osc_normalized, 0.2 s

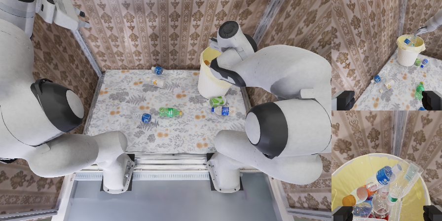R 496 -323 390, 48 -38 -79, -59 -81 3, 77. L 478 354 600, 34 -66 -66, -89 -46 1, 77. Camera -169 6 952, 49 2 -87, 0 -100 -3

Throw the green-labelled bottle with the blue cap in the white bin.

[-0.134, 0.143, -0.029, -0.116, 0.193, 0.255, -1.00, 0.000, 0.000, 0.000, 0.000, 0.000, 0.000, -0.99]
